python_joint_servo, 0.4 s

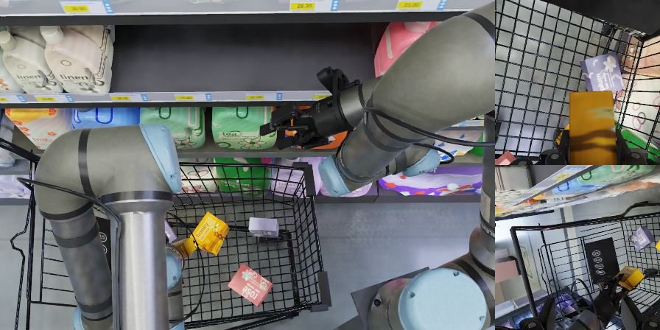R joints -84 -123 -140 17 142 41, 426 -188 -127, 19 80 -58, -31 -51 -80, 61. L joints -104 -170 -134 51 94 -107, 336 109 -464, 32 2 -95, 95 6 32, 37. Camera 0 -11 920, 34 -10 -93, -31 -95 -2
right.servo_j([-1.465, -2.143, -2.450, 0.304, 2.478, 0.716])
right.gripper.move(0.061)
left.servo_j([-1.814, -2.973, -2.330, 0.891, 1.639, -1.871])
left.gripper.move(0.037)

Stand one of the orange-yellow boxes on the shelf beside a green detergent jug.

right.servo_j([-1.391, -2.523, -2.303, 0.664, 2.609, 0.985])
right.gripper.move(0.062)
left.servo_j([-1.808, -3.026, -2.355, 1.449, 1.469, -1.892])
left.gripper.move(0.000)
